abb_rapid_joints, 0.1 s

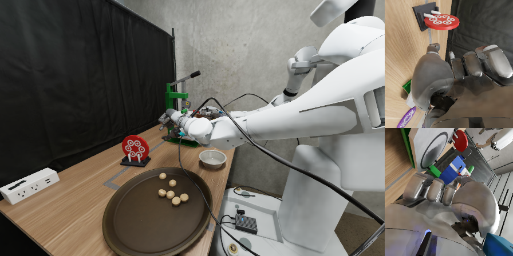R joints -63 -38 -29 -102 5 16 -24, 532 -71 192, 44 90 0, -90 44 0, 0, tips -11 -154 235, -13 -159 236, -3 -140 142, 17 -141 135, 35 -148 125. L joints 35 74 51 -102 72 15 24, 624 271 168, 81 16 -57, 55 -56 62, 35, tips -61 143 224, -60 187 225, -30 149 127, -9 151 124, 10 157 116. Camera 279 780 407, 33 -88 -34, -94 -35 -1
T_ROB_R: MoveAbsJ [-62.9,-38.1,-28.7,-102.3,5.4,16.4,-24.1], vmax, fine, tool0;
T_ROB_R: g_MoveTo 0.0;
T_ROB_R: Set_thumb [-11.4,-154.3,235.0];
T_ROB_R: Set_index [-12.5,-158.5,236.0];
T_ROB_R: Set_middle [-3.3,-139.6,141.7];
T_ROB_R: Set_ring [16.8,-141.4,135.3];
T_ROB_R: Set_little [35.0,-147.6,124.6];
T_ROB_L: MoveAbsJ [35.2,73.6,50.8,-102.0,71.8,14.7,23.7], vmax, fine, tool0;
T_ROB_L: g_MoveTo 34.8;
T_ROB_L: Set_thumb [-60.9,143.0,223.6];
T_ROB_L: Set_index [-60.1,187.4,225.0];
T_ROB_L: Set_middle [-30.1,149.3,127.2];
T_ROB_L: Set_ring [-9.0,150.7,123.6];
T_ROB_L: Set_little [10.4,156.8,115.9];

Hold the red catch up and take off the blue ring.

T_ROB_L: MoveAbsJ [38.3,74.9,49.0,-107.4,63.6,18.2,21.3], vmax, fine, tool0;
T_ROB_L: g_MoveTo 37.4;
T_ROB_L: Set_thumb [-60.5,143.8,223.4];
